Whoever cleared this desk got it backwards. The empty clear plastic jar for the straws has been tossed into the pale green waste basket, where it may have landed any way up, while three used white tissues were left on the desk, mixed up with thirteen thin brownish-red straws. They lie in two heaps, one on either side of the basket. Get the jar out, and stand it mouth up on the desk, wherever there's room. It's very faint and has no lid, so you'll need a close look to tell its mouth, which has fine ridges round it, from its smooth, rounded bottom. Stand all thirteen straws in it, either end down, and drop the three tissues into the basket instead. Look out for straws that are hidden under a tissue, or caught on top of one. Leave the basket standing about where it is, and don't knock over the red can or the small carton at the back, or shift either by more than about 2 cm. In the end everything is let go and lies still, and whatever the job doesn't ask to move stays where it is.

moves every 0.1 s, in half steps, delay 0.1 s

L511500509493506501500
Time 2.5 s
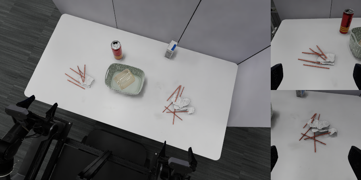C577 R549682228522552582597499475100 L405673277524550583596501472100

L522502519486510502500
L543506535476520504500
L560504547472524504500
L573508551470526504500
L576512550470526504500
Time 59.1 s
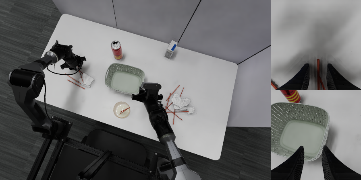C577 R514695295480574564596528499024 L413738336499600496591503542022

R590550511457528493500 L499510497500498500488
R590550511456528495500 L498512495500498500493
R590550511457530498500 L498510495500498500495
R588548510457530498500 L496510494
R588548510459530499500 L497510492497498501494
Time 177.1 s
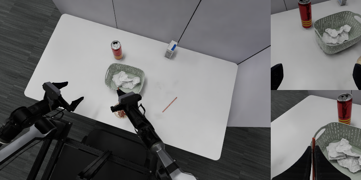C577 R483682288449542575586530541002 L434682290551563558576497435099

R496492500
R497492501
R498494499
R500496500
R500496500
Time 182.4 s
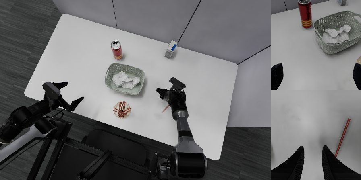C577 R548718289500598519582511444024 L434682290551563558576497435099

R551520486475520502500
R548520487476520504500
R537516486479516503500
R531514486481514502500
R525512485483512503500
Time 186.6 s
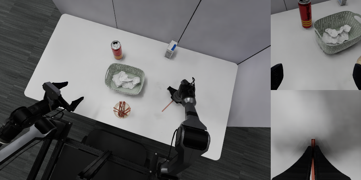C577 R562737287498600498567500426002 L434682290551563558576497435099

R498500490
R498488490
R487466494503492499499
R476444500508486497499
R460428510515478496499
R447424515522470495499
R440426516524466496499
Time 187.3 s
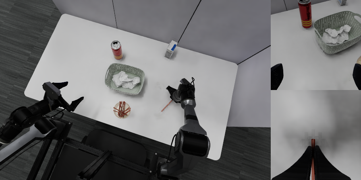C577 R559730287499600503570502429002 L434682290551563558576497435099

R436428515527464495499
R435428516531464495499
R433428516533464495499
R433428511533464495499
R432428508533464495499
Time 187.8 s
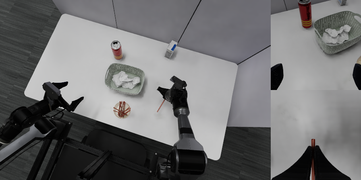C577 R547717289499598518584510448002 L434682290551563558576497435099

R431428506533464495499
R430428503535464496499
R429428500537462497499
R429430500538462498499
R425432501540464499499
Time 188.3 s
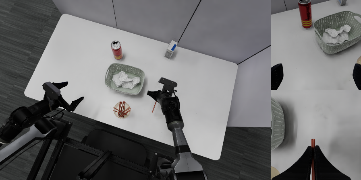C577 R533704289495593537594517472002 L434682290551563558576497435099

R422434502541464501499
R418438502543466502499
R415438503545466503499
R412442504546468506499
R412442504547468508499
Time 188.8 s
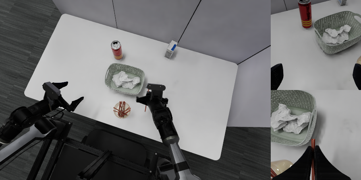C577 R519695288484583554598521496002 L434682290551563558576497435099

R412444505548470511499
R414448504547474513499
R437458504536482512499
R446460503534486513499
R448462503530486512499
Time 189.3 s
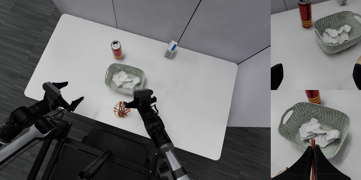C577 R502688289468564570595525521002 L434682290551563558576497435099

R449464501529486513499
R460468501524490511499
R467474500520492509499
R470478499518492508499
R470482497516492508499
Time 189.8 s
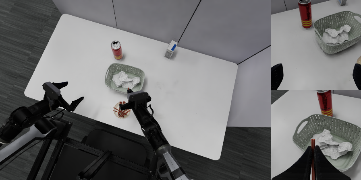C577 R495684289459552575591528530002 L434682290551563558576497435099

R473484496515492507499
R477484498513494506499
R477484498513494506499
R476484495513494506499
R479488497511494505499
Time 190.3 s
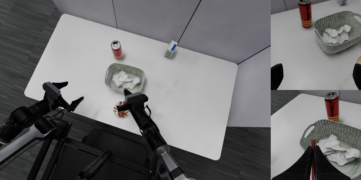C577 R491682288455545577589529535002 L434682290551563558576497435099

R486490498509496504499
R491490500507498503499
R492492498506498501499
R494492499
R494492499
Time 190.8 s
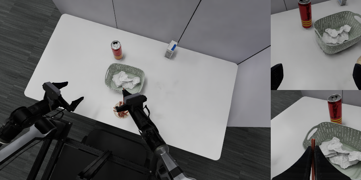C577 R490682288454543578588530537002 L434682290551563558576497435099

R496494500
R496496498
hold
hold
hold
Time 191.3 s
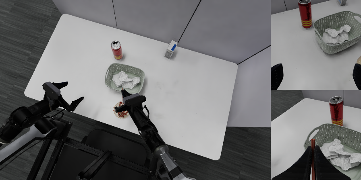C577 R489681288453541578588529538002 L434682290551563558576497435099

hold
R498512499
R495524496499498502499
R492550488500496500499
R491568482
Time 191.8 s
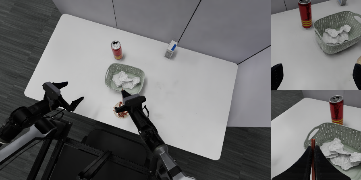C577 R489683287453541578588529538002 L434682290551563558576497435099

R490576473500494500499
R492576470500494500499
R497568468501494503499
R498564466501494503499
R500550467501494503499
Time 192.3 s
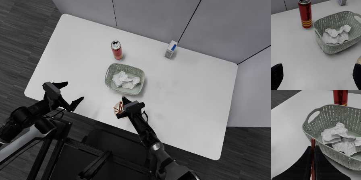C577 R488698282451542576587529541002 L434682290551563558576497435099

R499540469501494503499
R497526477
R498524481
R499524484495496497523
R500526487493498497523
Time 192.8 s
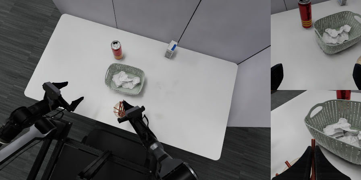C577 R488702278448537577585529544005 L434682290551563558576497435099

R500526487491498496516
R501518489493498497500
R505498489
R507484485
R515458476
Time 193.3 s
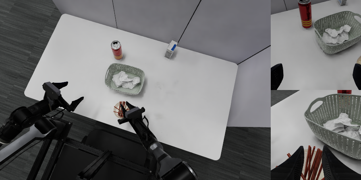C577 R488705276448540575585529544024 L434682290551563558576497435099

R521436470
R526428463
R529428461
R531434457498500499540
R529436456498500499540
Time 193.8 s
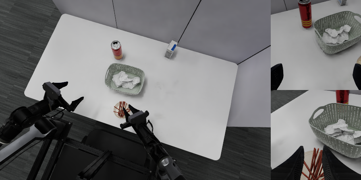C577 R493692270448540575585530544031 L434682290551563558576497435099

R525446461498500499540
R520452465498498499540
R514462475500498500530
R510470483502498501514
R504478491
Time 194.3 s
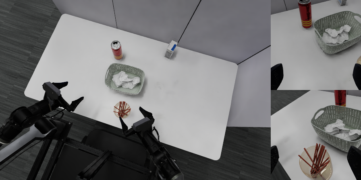C577 R497684263448541574585530543098 L434682290551563558576497435099

R502482496
R500486500
R499486502
R499486502
R501486503
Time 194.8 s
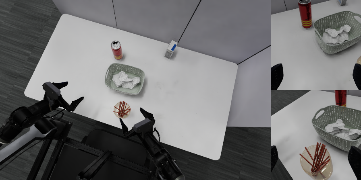C577 R498683262447541574585530544099 L434682290551563558576497435099

R499488502
R500492500
hold
hold
hold
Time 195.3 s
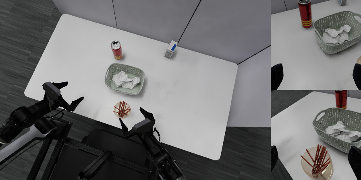C577 R498681262447540575585529544099 L434682290551563558576497435099

hold
hold
hold
hold
hold
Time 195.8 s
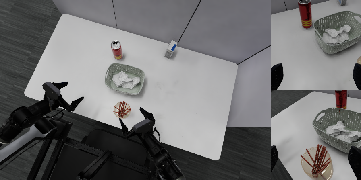C577 R498681262447540575585529544099 L434682290551563558576497435099

hold
hold
hold
hold
hold
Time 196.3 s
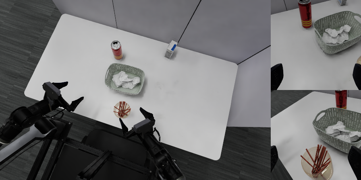C577 R498681262447540575585529544099 L434682290551563558576497435099

hold
hold
hold
hold
hold
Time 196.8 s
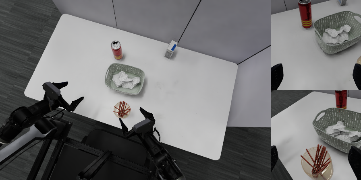C577 R498681262447540575585529544099 L434682290551563558576497435099

done
